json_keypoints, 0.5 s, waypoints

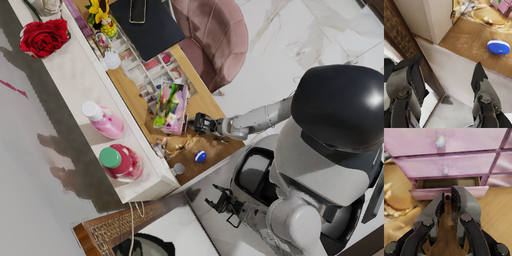R 460 39 27, 88 32 -36, 32 -94 -6, 8. L 227 270 112, 94 0 -34, 0 -100 0, 57. Camera 285 322 1508, 10 -18 -98, -88 -48 0
{"right": {"points": [355.3, 0.1, 70.0, 455.9, 51.7, 27.4, 464.8, 25.6, 25.8]}, "left": {"points": [114.1, 269.5, 152.6, 227.3, 231.3, 112.4, 226.9, 308.7, 112.4]}}

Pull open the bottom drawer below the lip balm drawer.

{"right": {"points": [291.4, -21.0, 69.5, 393.5, 26.8, 27.1, 400.0, 7.9, 26.1]}, "left": {"points": [113.1, 268.8, 152.6, 226.4, 230.1, 112.4, 226.0, 308.6, 112.4]}}
